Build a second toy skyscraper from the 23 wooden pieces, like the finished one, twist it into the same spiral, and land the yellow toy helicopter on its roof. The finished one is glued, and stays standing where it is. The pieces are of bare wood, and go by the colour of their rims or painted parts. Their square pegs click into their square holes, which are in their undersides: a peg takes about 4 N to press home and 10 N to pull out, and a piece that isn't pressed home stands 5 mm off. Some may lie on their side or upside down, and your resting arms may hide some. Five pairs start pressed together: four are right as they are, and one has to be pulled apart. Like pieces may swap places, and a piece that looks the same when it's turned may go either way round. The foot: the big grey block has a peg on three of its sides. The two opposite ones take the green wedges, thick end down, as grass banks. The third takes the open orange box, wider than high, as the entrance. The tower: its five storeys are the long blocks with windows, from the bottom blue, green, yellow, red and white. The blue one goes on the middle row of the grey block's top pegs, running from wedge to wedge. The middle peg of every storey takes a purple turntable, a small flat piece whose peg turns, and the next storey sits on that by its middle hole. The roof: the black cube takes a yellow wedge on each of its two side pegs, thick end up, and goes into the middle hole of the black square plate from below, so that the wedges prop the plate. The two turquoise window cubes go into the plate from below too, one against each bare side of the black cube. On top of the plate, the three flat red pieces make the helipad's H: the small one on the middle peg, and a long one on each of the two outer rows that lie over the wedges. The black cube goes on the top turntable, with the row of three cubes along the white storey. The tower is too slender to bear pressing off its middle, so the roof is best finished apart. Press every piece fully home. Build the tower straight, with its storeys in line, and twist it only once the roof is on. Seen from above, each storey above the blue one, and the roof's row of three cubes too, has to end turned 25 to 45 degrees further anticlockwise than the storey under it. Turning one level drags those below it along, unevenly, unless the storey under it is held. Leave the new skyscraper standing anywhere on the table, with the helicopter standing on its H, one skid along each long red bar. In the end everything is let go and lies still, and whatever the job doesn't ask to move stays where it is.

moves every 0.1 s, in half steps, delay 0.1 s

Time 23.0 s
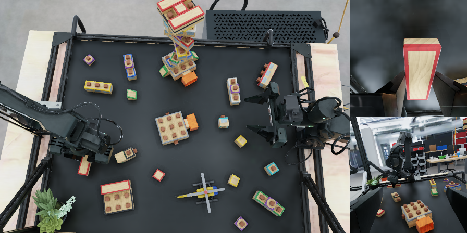C574 R547688308401489503501516599080 L423731278493594468599501483031

hold
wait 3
L503498497
L510492492500508500490
L521484485501518498490
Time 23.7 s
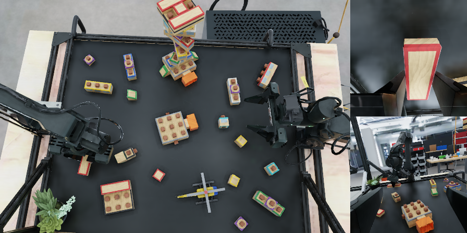C574 R547687308401489503501516599080 L424730278493594468598501483031

L531478477503526497490
L537476468503534497490
L545474462503540497490
L548478457502546499490
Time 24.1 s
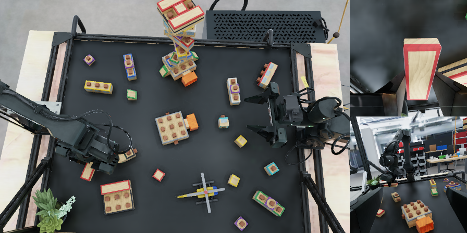C574 R547687308401489503501516599080 L430726272489595471593500464031

L550482451502548499490
L551486445502552499490
L551490441502554499490
L546498442502554501490
